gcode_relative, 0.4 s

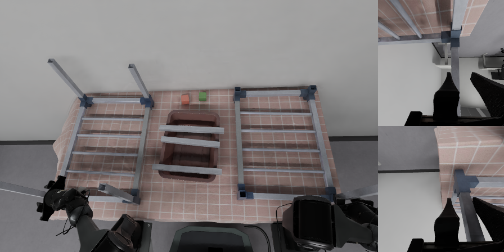R 99 -452 111, 57 -8 -82, 7 100 -6, 49. L 111 583 171, 16 85 -51, -98 18 0, 49. Camera 5 -2 941, 42 9 -90, 0 -100 -9

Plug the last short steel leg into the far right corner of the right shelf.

T1 G91 G1 X-9.0 Y-0.2 Z-1.4 A0.1 B2.7 C0.0 S50.4
T2 G91 G1 X0.0 Y0.0 Z0.0 A0.0 B0.0 C0.0 S50.2
